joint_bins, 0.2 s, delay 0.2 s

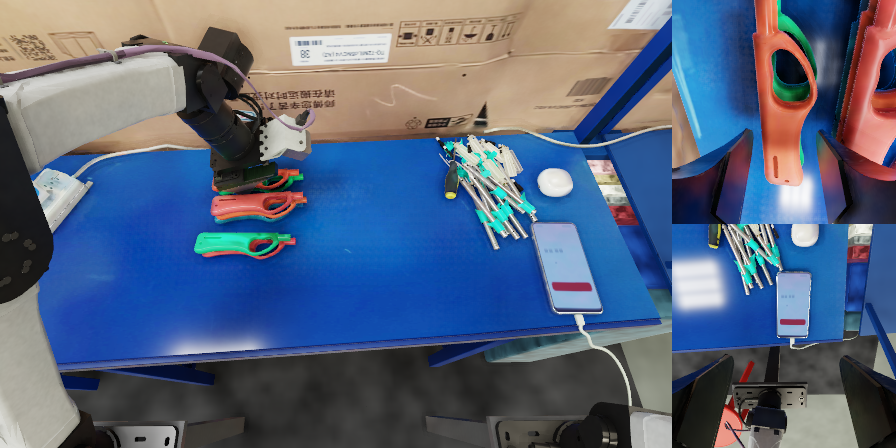R joints -11 85 111 -87 -5 -9, 274 -355 319, 49 -1 -87, -1 -100 1, 87. L joints -19 124 95 -50 14 66, 416 156 33, 10 -28 -95, -99 -7 -8, 51. Camera 58 5 557, 45 -1 -89, -1 -100 0

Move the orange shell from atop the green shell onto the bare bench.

128 128 128 128 128 128 255 128 128 129 127 128 128 107
